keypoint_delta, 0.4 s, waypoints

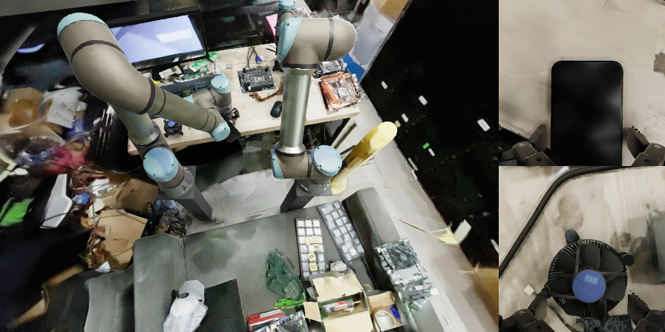R 172 938 1057, 0 100 0, 10 0 -100, 87. L -110 985 636, 0 100 0, 80 0 60, 87. Camera 991, 1 92 40, 100 -1 0

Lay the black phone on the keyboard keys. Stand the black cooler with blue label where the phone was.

R515501501500500496499500505 L499500499459500468542500531
